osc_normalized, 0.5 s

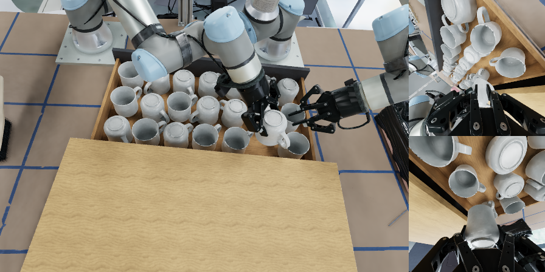R 495 244 194, 29 52 -80, -83 56 7, 76. L 474 316 195, -8 -70 -71, 76 42 -50, 26. Camera 878 14 795, -49 7 -87, 2 100 7

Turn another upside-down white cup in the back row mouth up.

[-0.019, -0.069, 0.167, 0.231, 0.012, -0.167, 0.19, 0.004, -0.045, 0.072, -0.186, 0.225, 0.148, 0.40]
